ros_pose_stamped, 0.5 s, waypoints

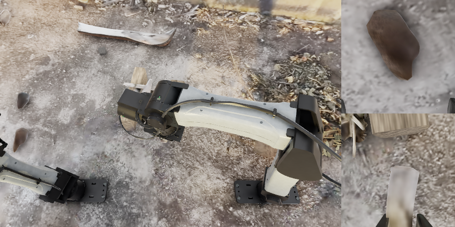R 160 14 141, 25 -1 -97, -28 -96 -6, 21. L 139 569 102, 22 -10 -97, -39 -92 1, 76. Camera -80 -6 711, 46 1 -89, 1 -100 -1
right_pose: {position: {x: 0.1604, y: 0.0135, z: 0.1415}, orientation: {x: -0.982, y: 0.143, z: -0.124, w: 0.012}}
right_gripper: {position: 0.0211}
left_pose: {position: {x: 0.1385, y: 0.5688, z: 0.1021}, orientation: {x: 0.973, y: -0.197, z: 0.119, w: 0.027}}
left_gripper: {position: 0.0755}

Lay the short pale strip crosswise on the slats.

right_pose: {position: {x: 0.2936, y: 0.0449, z: 0.1543}, orientation: {x: -0.989, y: 0.069, z: -0.128, w: 0.004}}
right_gripper: {position: 0.0158}
left_pose: {position: {x: 0.1384, y: 0.5691, z: 0.1021}, orientation: {x: 0.973, y: -0.197, z: 0.119, w: 0.027}}
left_gripper: {position: 0.0762}
